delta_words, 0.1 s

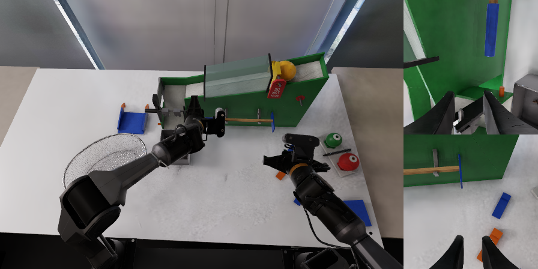R 241 661 272, 10 72 68, 99 -1 -14, 18. L -33 682 417, 4 70 71, -2 71 -70, 28. Camera 875, -2 89 46, 100 2 0

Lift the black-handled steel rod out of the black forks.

R right 0 open 1 L left 31 up 17 near 3 tipnear 1 open 1
